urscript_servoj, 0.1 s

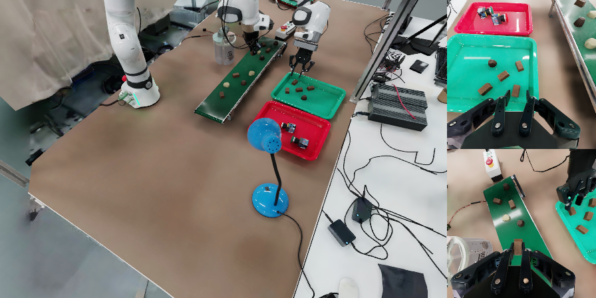R joints 51 14 -6 -125 33 151 -46, 411 -65 148, 1 35 -94, 90 -41 -15, 21. L joints -21 67 -23 -59 -12 137 72, 657 -12 45, -3 -53 -85, -100 4 1, 43. Camera 851 -1154 861, -30 50 -81, 87 49 -2
servoj([0.8928, 0.2456, -0.0989, -2.1895, 0.5744, 2.6354, -0.7973]) # right
rq_move(195) # right
servoj([-0.3684, 1.1661, -0.3943, -1.0213, -0.2113, 2.3870, 1.2592]) # left
rq_move(132) # left

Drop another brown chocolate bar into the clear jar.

servoj([0.8582, 0.1698, -0.0086, -2.2341, 0.6806, 2.5514, -1.0642]) # right
rq_move(255) # right
servoj([-0.3780, 1.1929, -0.3894, -0.9638, -0.2070, 2.3587, 1.2522]) # left
rq_move(133) # left
